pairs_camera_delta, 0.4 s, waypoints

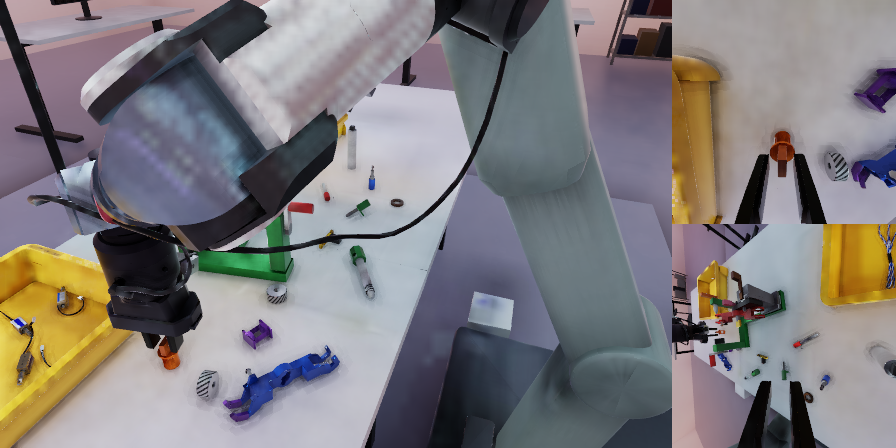R 21 -273 1037, -44 89 7, 31 8 95, 16. L -247 170 644, -1 84 55, 98 11 -15, 23. Camera 538, -1 -84 -54

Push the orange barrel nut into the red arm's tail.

R: position x=+0 y=+0 z=+0 rotation rx=+0.0 ry=-0.1 rz=+0.0 grip=+1 | L: position x=+0 y=+2 z=+1 rotation rx=+0.0 ry=+0.0 rz=-0.1 grip=-23
